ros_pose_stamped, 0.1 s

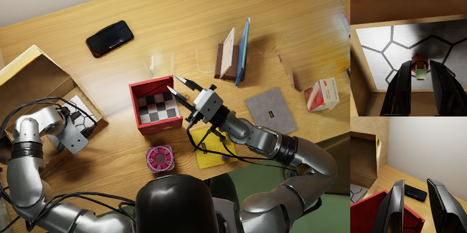R 306 -24 223, 71 71 5, 69 -71 15, 21. L 296 275 32, 11 4 -99, -49 87 -2, 17. Camera 97 10 942, 19 -3 -98, -15 -99 0
right_pose: {position: {x: 0.3058, y: -0.0238, z: 0.2228}, orientation: {x: -0.615, y: -0.309, z: -0.689, w: 0.228}}
right_gripper: {position: 0.0212}
left_pose: {position: {x: 0.2958, y: 0.2751, z: 0.0318}, orientation: {x: -0.255, y: 0.965, z: 0.006, w: 0.059}}
left_gripper: {position: 0.0172}

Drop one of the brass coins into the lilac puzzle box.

right_pose: {position: {x: 0.3058, y: -0.0238, z: 0.2229}, orientation: {x: -0.614, y: -0.309, z: -0.689, w: 0.228}}
right_gripper: {position: 0.0220}
left_pose: {position: {x: 0.2948, y: 0.2759, z: 0.0328}, orientation: {x: -0.280, y: 0.958, z: 0.007, w: 0.058}}
left_gripper: {position: 0.0000}
